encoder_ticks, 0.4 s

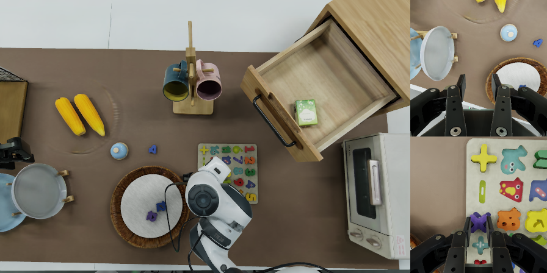R joints 24 17 15 -121 -13 143 49, 464 -6 24, 14 2 -99, 3 -100 -1, 25. L joints 0 -4 -2 -93 1 82 -20, 497 408 352, -10 0 -99, 35 -94 -4, 40. Camera 481 -15 859, 15 0 -99, 1 -100 0
2325,2240,2223,666,1895,3676,2607,25,2044,2004,2030,993,2063,2982,1824,40

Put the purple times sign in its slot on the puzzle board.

2336,2233,2213,655,1863,3683,2640,0,2044,2004,2030,993,2063,2982,1824,40
